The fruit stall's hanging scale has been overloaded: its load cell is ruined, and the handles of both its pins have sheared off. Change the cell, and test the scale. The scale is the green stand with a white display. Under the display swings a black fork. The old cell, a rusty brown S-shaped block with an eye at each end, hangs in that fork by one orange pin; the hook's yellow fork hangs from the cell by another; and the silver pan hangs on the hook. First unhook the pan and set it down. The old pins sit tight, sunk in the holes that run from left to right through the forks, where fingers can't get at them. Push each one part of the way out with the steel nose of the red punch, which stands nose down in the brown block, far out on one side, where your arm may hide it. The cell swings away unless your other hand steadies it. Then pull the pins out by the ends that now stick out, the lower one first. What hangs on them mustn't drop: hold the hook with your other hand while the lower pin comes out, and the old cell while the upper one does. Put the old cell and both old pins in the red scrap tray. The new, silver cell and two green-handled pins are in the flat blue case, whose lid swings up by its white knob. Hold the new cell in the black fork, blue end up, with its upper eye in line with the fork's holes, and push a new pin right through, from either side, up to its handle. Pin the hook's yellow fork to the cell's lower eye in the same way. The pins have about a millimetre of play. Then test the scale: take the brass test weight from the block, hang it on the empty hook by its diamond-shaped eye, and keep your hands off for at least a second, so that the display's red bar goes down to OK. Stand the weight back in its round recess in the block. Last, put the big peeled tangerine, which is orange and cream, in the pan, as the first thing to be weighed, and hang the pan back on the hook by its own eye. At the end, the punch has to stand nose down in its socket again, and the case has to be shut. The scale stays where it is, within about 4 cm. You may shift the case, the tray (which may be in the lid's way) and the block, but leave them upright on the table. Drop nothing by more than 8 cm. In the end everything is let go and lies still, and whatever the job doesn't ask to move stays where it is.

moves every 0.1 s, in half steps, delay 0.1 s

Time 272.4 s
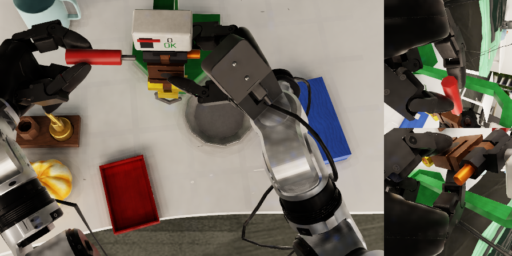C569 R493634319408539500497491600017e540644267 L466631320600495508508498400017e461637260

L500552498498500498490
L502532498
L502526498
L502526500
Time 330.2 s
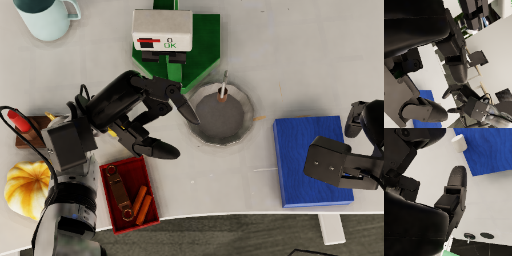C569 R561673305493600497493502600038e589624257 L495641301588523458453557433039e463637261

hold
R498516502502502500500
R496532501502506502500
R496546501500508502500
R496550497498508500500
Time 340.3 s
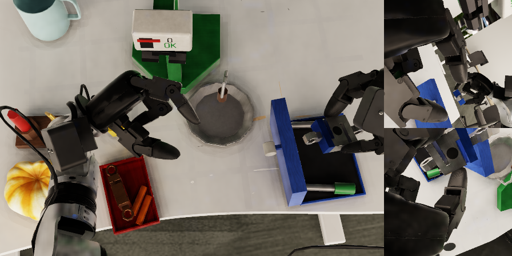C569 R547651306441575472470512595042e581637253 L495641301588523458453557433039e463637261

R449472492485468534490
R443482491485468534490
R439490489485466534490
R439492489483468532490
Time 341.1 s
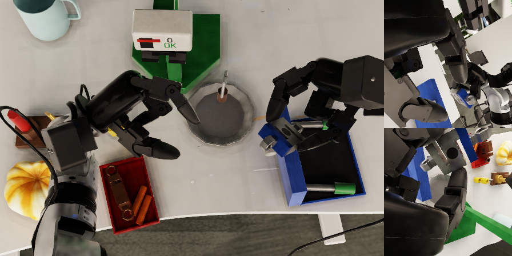C569 R527647303435542437434510575042e572640264 L495641301588523458453557433039e463637261

R439490487485468532490
R446492486488472528490
R456492485490478525490
R466494483496486516490
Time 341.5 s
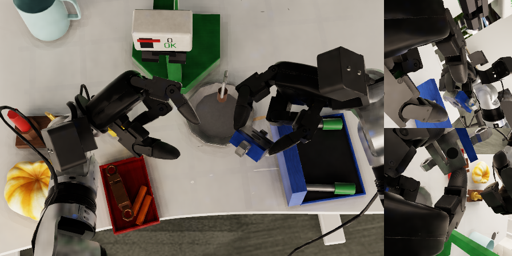C569 R518647301440526424423505563042e565642267 L495641301588523458453557433039e463637261

R475494480498492510490
R481494481501494506490
R482492483501496506490
R484494485501496506490
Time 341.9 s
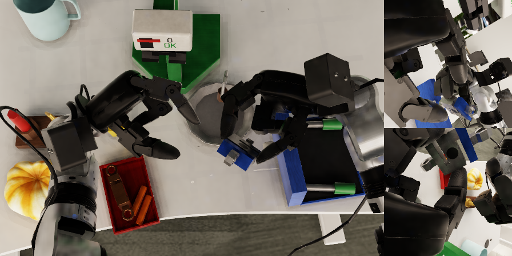C569 R515647298441524423421503561042e563643267 L495641301588523458453557433039e463637261

R484494485501496506490
R484494485503496505490
R486494488503496505490
R489494492
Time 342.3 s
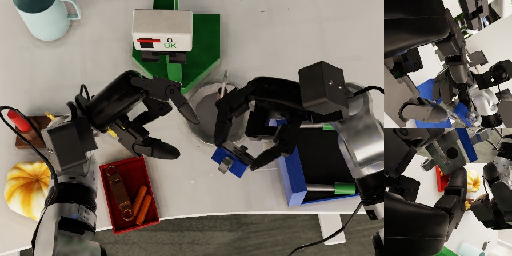C569 R513648296442523422420502560042e563644265 L495641301588523458453557433039e463637261

R493494495
R494494497
R494492497
R494492497
R496492497
R496494499
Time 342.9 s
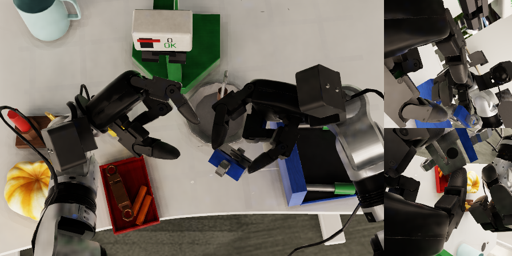C569 R512648296442523422420502560042e562644265 L495641301588523458453557433039e463637261

R498494500
R498496500
hold
hold
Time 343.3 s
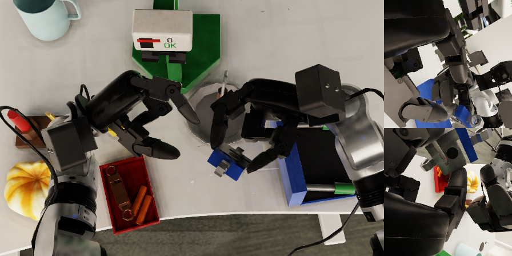C569 R512647296442523422420501560042e562644265 L495641301588523458453557433039e463637261

hold
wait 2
L516506490500498502500
L531510482502498502500
L542514474505498505500
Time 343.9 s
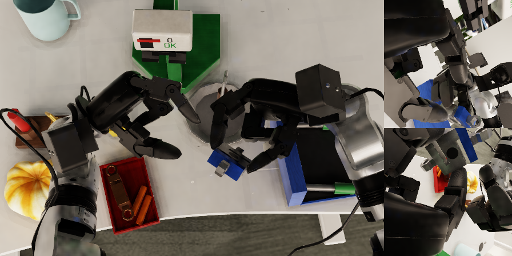C569 R512647296442523422420500559042e562644265 L497642300589523460454557432039e463638259

L545512472505498505500
L545512472505498505500
L545514472505498507500
L531510482505498505460
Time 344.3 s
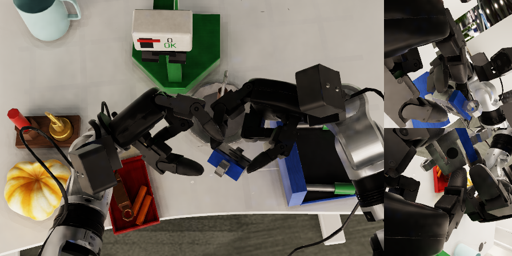C569 R512647296442523422420500559042e562644265 L504644295589526462454558433039e462641254

L518504489504500503460
L507500497502500500472
L503502496500500500487
L503502496500502500487
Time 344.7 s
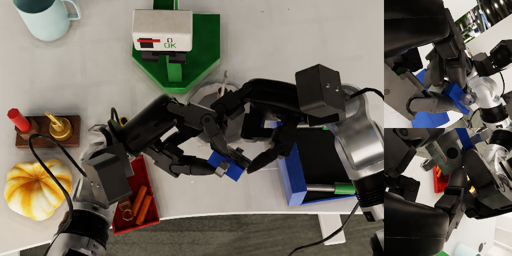C569 R512647295442523421419500559042e562644265 L506644294589528463454558433017e462642253

L503500496500502500487
R500500500500500500516
R500500500500500500516
R500500500500502500515
R500500500500502500509
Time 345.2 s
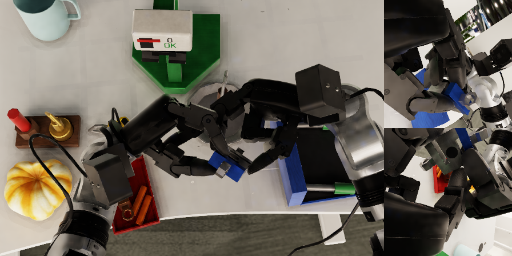C569 R512647295442522421419500559046e562644266 L506644294588528463453558434017e462642253

R515492521500500498507
R532488539498500498505
R554486541502512488500
R569492527507522481500
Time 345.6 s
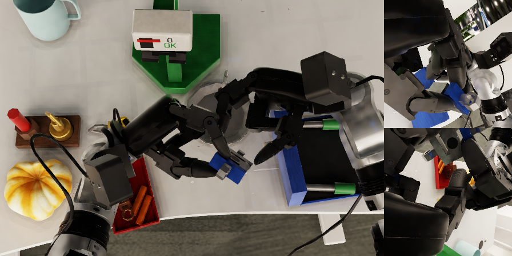C569 R516645301442525423420502561048e564642267 L507645294588528462452558434017e462642253

R571492509510528473496
R566492502512530472500
R565496498515532468500 L488498510488490496490
R565500498515532468500 L477498519479484495490
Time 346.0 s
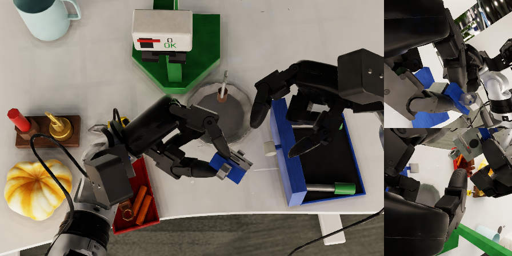C569 R528644300435538434432509573048e572640263 L506645294588528462453557432017e462642252

R567506496515532466495 L466496527469478493490
R567510496515534466495 L461492532465474493490
R569518496515534466494 L459492532461474492490
R569522498515534466495 L459492532461474492490
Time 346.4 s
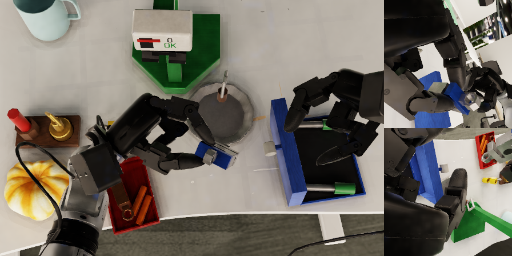C569 R538647298434555449448515584044e579638255 L500645298594518471466543416017e459642249

R571526499516534464494 L459492532461474490490
R571526497516534464500 L459492532463474490490
R574526495516534462494 L459492532463472492490
R575528497518534462500 L459492532461472492490
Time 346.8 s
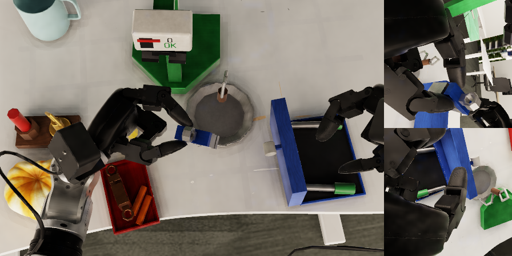C569 R548652297437570465467516593039e582637246 L494644303598508483481523405017e455641246

R575538499516532464495 L460490538463474492490
R573550499515530468500 L463488543465476493490
R555540500510520475500 L473490534477482494490
R546552503507512483500e501496478 L485484546486490496490
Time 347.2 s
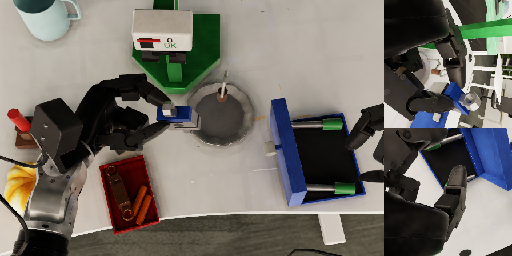C569 R558659296445581480484513598035e583637239 L489644309600502496496502400017e453639247

R540564506504506488500 L495476560492494497490
R531558499499504492500 L496482552494494499490
R525556498497502493500 L493486529496496499490
R525554498497502493500 L493480519
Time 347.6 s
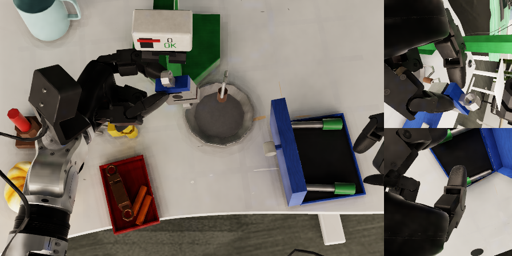C569 R561667297446583484487511599035e582637237 L489641317600502497498499400017e454637253

R527558498497502493500 L495472517
R523542495497502493500 L496476514
R519536495497500493500 L495486509
R519532495 L495488505
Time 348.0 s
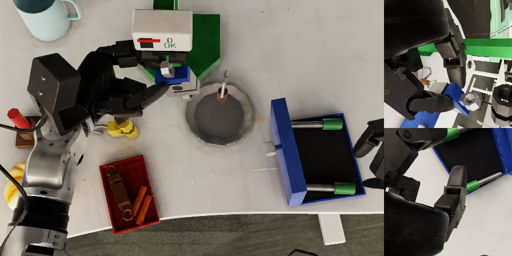C569 R563674298447583484488511599035e581638238 L489639319600502498498498400017e454636254

R517530495 L495488505
R517526495 L493490505
R517524495 L493488505
R517524495 L493490503
